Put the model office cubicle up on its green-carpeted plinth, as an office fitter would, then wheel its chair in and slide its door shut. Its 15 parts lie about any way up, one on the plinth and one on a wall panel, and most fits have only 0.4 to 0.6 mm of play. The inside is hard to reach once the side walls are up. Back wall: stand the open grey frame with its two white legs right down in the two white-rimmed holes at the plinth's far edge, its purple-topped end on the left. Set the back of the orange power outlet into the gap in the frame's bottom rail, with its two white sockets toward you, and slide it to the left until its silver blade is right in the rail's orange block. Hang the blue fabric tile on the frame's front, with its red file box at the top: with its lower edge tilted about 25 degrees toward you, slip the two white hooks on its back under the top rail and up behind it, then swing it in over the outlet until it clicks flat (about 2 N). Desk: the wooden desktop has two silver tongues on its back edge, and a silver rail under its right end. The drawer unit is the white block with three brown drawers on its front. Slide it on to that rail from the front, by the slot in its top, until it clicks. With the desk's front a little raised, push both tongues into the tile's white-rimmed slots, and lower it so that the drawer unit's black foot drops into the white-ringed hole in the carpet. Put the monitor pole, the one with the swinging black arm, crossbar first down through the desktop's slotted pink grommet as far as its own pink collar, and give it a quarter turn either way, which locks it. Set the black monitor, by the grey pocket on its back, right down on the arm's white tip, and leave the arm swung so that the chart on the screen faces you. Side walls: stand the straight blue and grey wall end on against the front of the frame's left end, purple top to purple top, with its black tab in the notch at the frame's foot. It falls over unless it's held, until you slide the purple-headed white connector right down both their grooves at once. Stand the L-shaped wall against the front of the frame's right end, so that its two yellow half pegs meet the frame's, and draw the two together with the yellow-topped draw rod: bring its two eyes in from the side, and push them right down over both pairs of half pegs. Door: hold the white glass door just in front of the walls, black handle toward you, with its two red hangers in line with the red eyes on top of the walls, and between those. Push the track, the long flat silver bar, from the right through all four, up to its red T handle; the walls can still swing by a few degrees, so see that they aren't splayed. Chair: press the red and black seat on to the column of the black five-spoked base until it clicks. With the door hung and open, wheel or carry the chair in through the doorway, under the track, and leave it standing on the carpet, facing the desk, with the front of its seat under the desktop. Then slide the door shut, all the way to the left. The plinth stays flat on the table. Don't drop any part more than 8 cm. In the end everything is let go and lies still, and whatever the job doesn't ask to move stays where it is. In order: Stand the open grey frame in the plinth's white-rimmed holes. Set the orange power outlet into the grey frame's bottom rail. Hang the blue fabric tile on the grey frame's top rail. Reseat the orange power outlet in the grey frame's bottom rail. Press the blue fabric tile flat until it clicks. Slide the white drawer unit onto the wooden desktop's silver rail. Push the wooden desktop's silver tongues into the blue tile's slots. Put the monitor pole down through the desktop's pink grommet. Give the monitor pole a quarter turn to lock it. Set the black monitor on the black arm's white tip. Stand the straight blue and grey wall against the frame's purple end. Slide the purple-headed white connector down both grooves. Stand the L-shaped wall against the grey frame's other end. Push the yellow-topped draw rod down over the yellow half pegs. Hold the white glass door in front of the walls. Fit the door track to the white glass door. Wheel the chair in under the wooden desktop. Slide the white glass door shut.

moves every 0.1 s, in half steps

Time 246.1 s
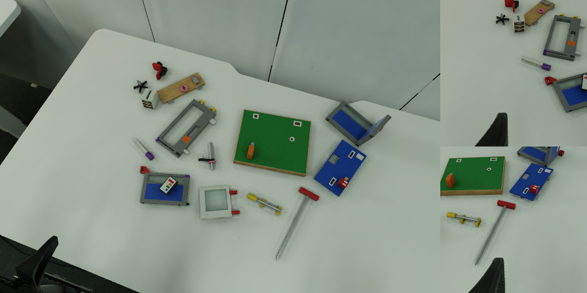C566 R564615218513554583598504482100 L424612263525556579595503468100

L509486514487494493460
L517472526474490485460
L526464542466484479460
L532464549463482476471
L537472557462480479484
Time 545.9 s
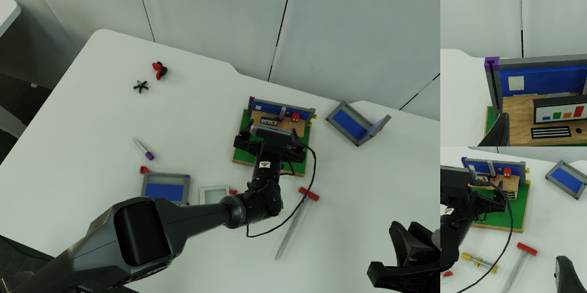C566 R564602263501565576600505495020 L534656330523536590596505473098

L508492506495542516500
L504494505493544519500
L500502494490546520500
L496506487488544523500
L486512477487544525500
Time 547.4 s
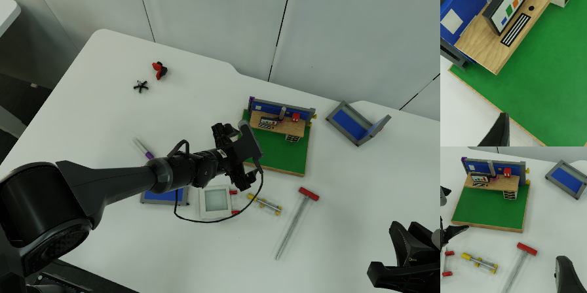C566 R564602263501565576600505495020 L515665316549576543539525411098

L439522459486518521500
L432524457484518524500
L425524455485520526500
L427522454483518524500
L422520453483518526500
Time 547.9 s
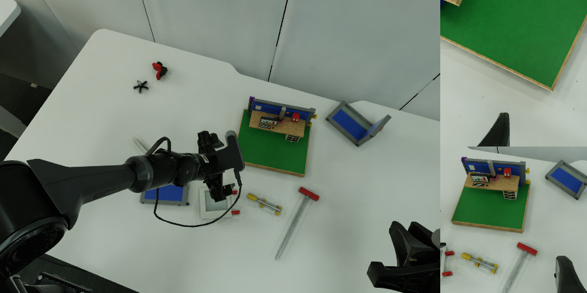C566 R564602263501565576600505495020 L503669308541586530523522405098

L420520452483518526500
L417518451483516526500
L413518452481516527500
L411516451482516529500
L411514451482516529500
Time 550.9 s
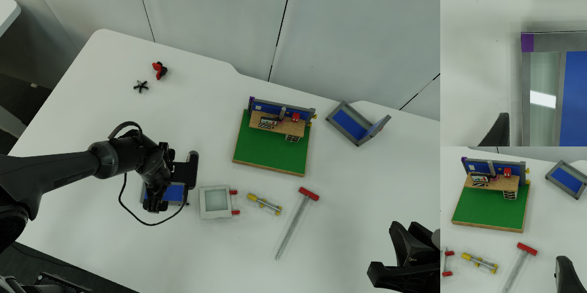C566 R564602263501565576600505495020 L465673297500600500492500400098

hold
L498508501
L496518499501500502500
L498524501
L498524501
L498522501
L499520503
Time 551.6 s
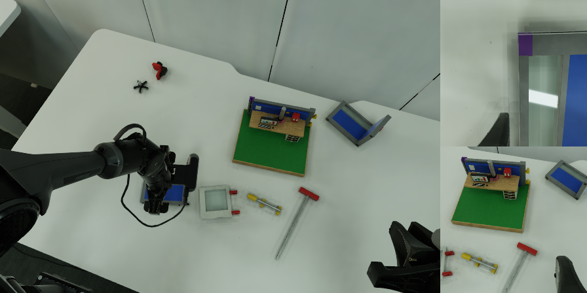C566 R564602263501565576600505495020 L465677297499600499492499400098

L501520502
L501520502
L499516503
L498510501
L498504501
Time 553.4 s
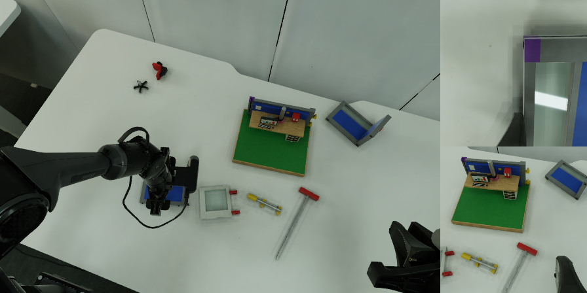C566 R564602263501565576600505495023 L465680297499600500493500400081

R474514525505480488514 L505468496
R465520534509472482507 L507462496500494500490
R458524539510470480500 L510458497499490498490
R455526537510470480500 L514466498499482498490
R455526535510470480500 L518470498499476496490
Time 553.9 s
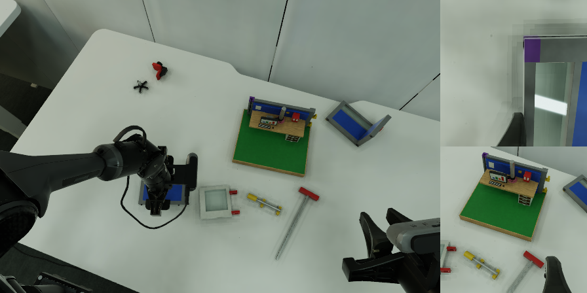C566 R558606268495562578599495510033 L465676296498600500498500400081

R456524535510470480500 L525470500499466496490
R456524533512470477500 L530468501498460494490
R453526530512470477500 L534466500498454492490
R452526528512470479500 L535464499498452492490
R453526525514470477500 L537464499498450492490
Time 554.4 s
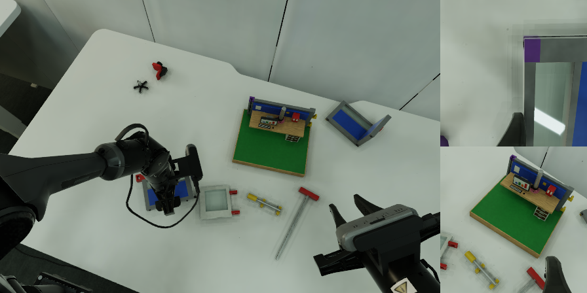C566 R549612274486558580592478532033 L469673295500600498528498404081

R453526523514472477500 L537464497498450492490
R454526519514474477500 L536464495496450493490
R453526517514474479500 L536464495496450493490
R454528515516474476500 L536462495495450491490
R456526514517472474500 L538462494495450491490
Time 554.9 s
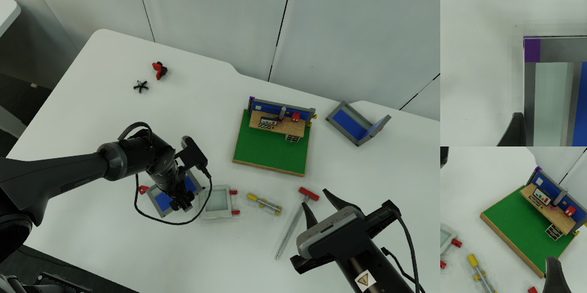C566 R541617277480554582582464544033 L473670294502600496556496417081

R456526512517474474500 L538462494493450492490
R455526510517474474500 L537462492493452492490
R456526506517474474500 L537460490494452494490
R457528503519476473500 L537460490494452494490
R460526500517478476500 L537458490491452492490
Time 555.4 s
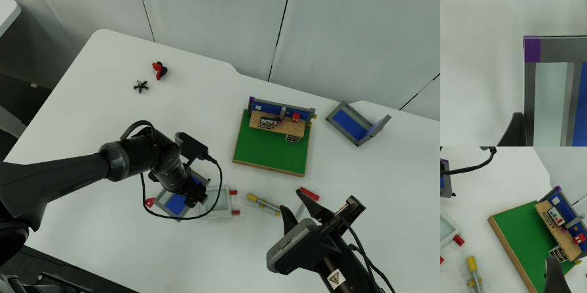C566 R532624278473548583563444554033 L478666293506600493582491444081

R462526499519480475500 L537458490491452492490
R464526499517480476500 L538458488491452492490
R463524497519480475500 L538458488491452492490
R467524494519480473500 L538458486489452493490
R468524493519482473500 L538456486489452493490
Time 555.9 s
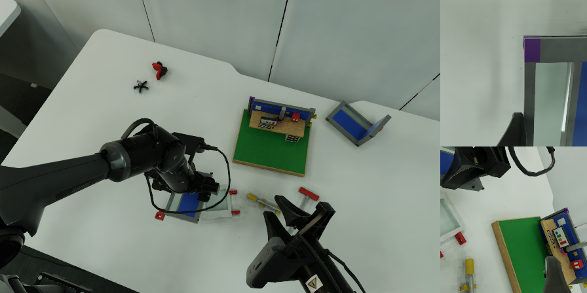C566 R525629277468544584543427554033 L483662291510599490596488475081

R470524491519482473500 L537456484489452493490
R472522490519482475500 L537456484489452493490
R473522488519484475500 L537454484487452493490
R473520488519484475500 L536454482488452495490
R475520487521484472500 L536454482486454496490
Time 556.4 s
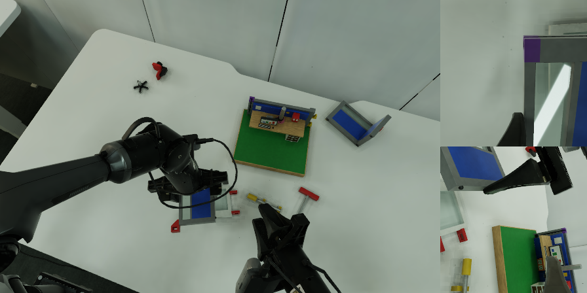C566 R519633274464539585522415548033 L488657288514598488599487510081

R479520486521484472500 L536454480486454494490
R480518483521484472500 L536452480486454494490
R480516483521486472500 L537452478486454494490
R481516481521486472500 L537450478486454496490
R484516482521486472500 L535450476484454497490
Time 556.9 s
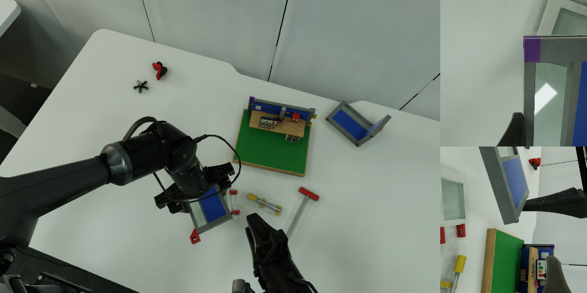C566 R515636271461534586499407537033 L492653285518597485590490543081

R486514481519488475500 L533452477484456497490
R489512485518488477500 L531454480486462496490
R491508486515492481500 L528458483488470495490
R495506491511494488500 L521464487492482494490
R495506491509496489500 L519466488494486494490
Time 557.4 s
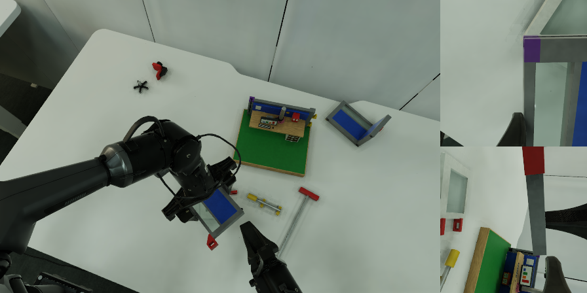C566 R513637268459530586485405526033 L495649282521596482577494563081

R496506493507496489500 L519464488492484494490
R494506489509494489500 L520462485492482496490
R495508491510494486500 L522462485492480496490
R495506491509494489500 L520464485492484496490
R496504495506496494500 L517468488494492495490
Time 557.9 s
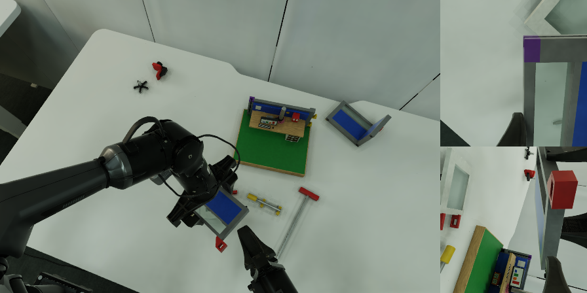C566 R512638267458528586477405520033 L497647281523595481569498573081

R499504496 L514472491496498495490
R499504498 L513474494498500494490
R499504498 L513474494500500494490
R497504499 L511474494500502494490
R497502499 L509480495
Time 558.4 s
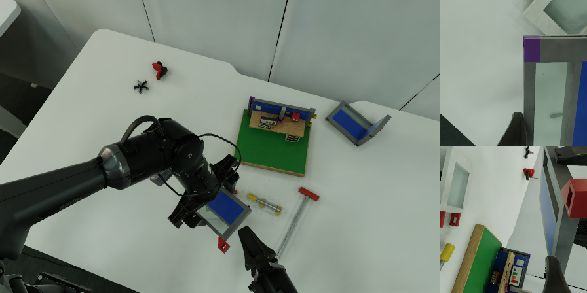C566 R513638267459528587476405519033 L498645280525595481568497573081

L505488496
L502494499
hold
hold
hold
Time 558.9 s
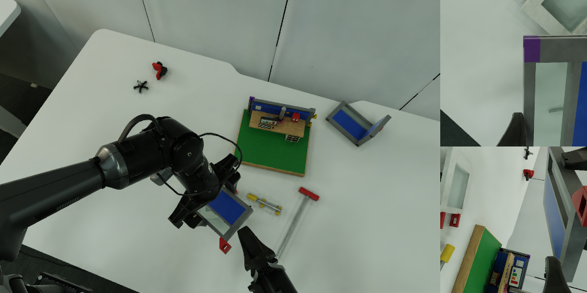C566 R512638267458528587476405519033 L499644280525595480568497573081

hold
R494502508502502499500
R488504516504502501500
R486504523
R487498531
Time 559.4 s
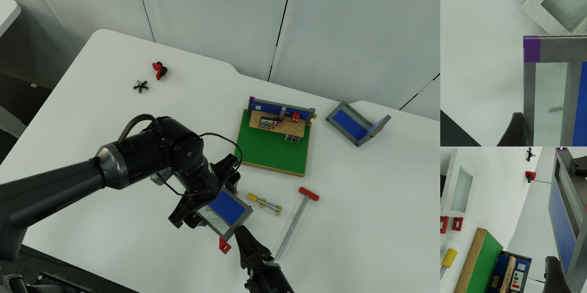C566 R511640268458528586475405518033 L499644280525595480568497573081

R487496533
R490498535
R492498534
R493498532
R494496527
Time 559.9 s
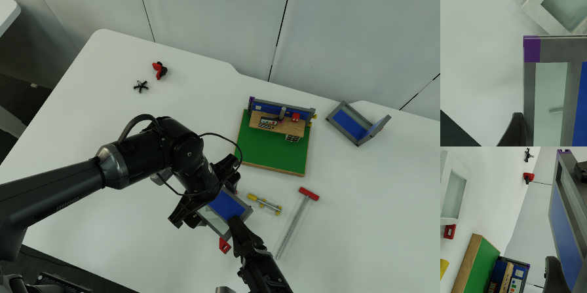C566 R508641273458527587475405518033 L499644280525595480568497573081

R495498525
R495498525
R495500525
R498498521
R501498516
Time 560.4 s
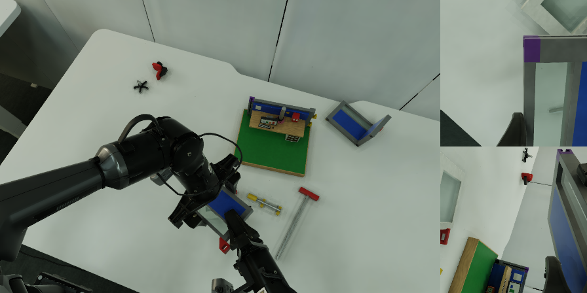C566 R506642276458526587476404517033 L499644280525595480568497573081

R502498512
R501498510
R503498510
R503498510
R502498508
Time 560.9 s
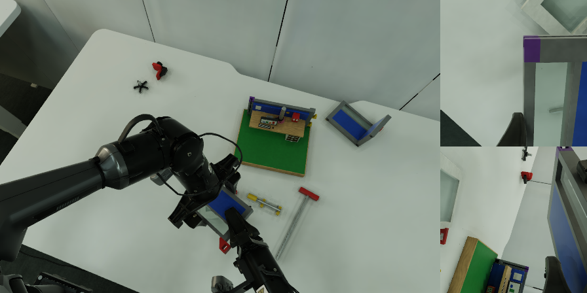C566 R507642276458526587476404517033 L499644280525595480568497573081

R501498504
hold
hold
R501500502500502500466
R501500502500502500466
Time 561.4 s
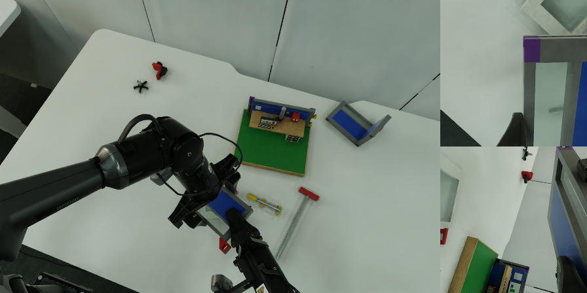C566 R507642277458526587476404518015 L499644280525595480568497573081

R500500500500502500481
R500500500500500500489
R503500501500500500489
R502500499500500500489
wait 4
L501500497500500500514
L499500498500500500511
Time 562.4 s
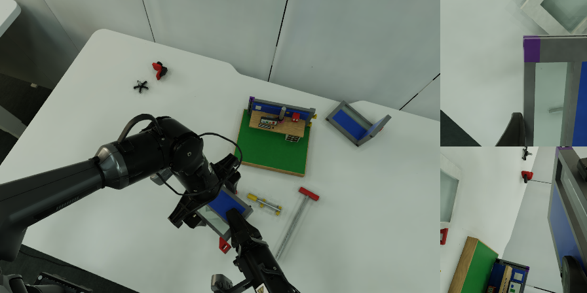C566 R507642277458527587476404518012 L499643280526595481568496573086

L496488501500500500508
L494478502
L489462506
L483454507
L485468507
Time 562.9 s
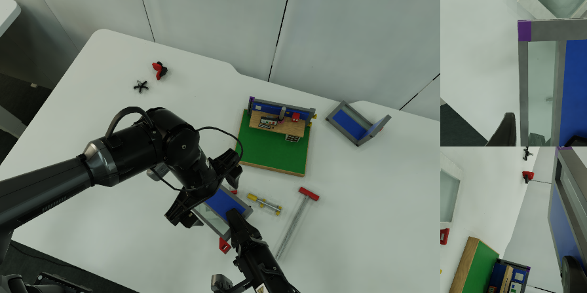C566 R507642277458527587476405518012 L498637280527594480569495572091

L487486506
L490500503
L492504502
L493504504
L493504504
L494504502
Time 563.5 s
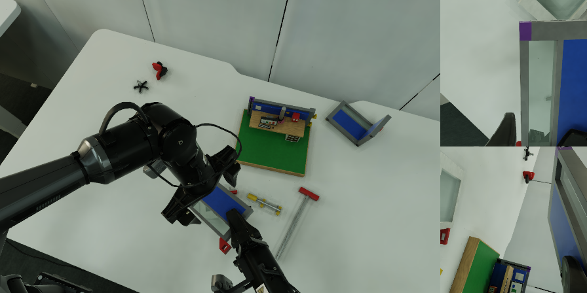C566 R507642277458527587476405518012 L497636281526594480569496572091

L496502501
hold
hold
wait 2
R518502511491510511490 L502500499500500500460
R534504523483520520490 L501498497499500498460
